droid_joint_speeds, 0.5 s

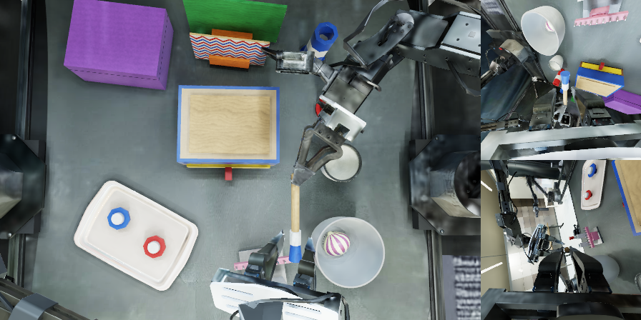R joints -35 -2 30 73 81 -26, 11 -94 244, -77 54 -33, 26 -20 -94, 10. L joints -23 32 -35 38 83 63, -81 -91 237, 50 -40 -77, 8 91 -42, 33. Camera -5 -1 700, 8 -3 -100, 0 -100 3

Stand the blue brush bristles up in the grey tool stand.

[0.00, 0.00, 0.00, 0.00, 0.00, 0.00, 1.00, 0.00, 0.01, 0.00, 0.00, -0.01, 0.00, 0.46]
